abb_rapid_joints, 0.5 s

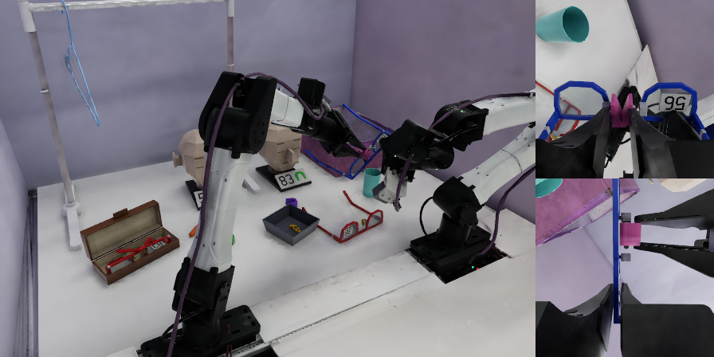R joints 76 38 30 -56 60 -84, 189 -235 210, 89 -1 -45, 26 82 51, 4. L joints -53 116 89 -3 28 -52, 245 -200 190, 6 -90 -44, -34 -43 84, 19. Camera -466 417 610, 78 -39 -49, -45 -89 1
T_ROB_R: MoveAbsJ [75.6,38.5,30.2,-56.1,60.1,-84.4], vmax, fine, tool0;
T_ROB_R: g_MoveTo 4.4;
T_ROB_L: MoveAbsJ [-53.2,116.4,89.3,-3.3,28.3,-52.3], vmax, fine, tool0;
T_ROB_L: g_MoveTo 19.3;

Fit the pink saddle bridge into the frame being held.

T_ROB_R: g_MoveTo 0.0;
T_ROB_L: MoveAbsJ [-53.1,116.4,89.0,-2.4,29.1,-53.0], vmax, fine, tool0;
T_ROB_L: g_MoveTo 0.0;
